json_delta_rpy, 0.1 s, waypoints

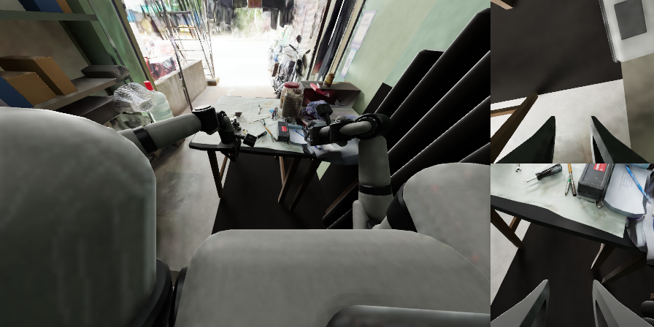R 543 -219 244, 73 15 -66, 19 -98 0, 35. L 495 100 174, -6 -20 -98, -95 30 -1, 28. Base. Camera 63 58 581, 70 -1 -72, 0 -100 1

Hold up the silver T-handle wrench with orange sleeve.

{"right": {"position": {"x": 0.0, "y": 0.1, "z": 0.2}, "rotation": {"roll": 0.2, "pitch": -0.8, "yaw": 0.3}}, "left": {"position": {"x": 0.0, "y": 0.0, "z": 0.1}, "rotation": {"roll": -0.1, "pitch": -0.3, "yaw": 0.5}}, "base": {"forward": 8.2, "left": 4.4, "turn_left": -0.6}}
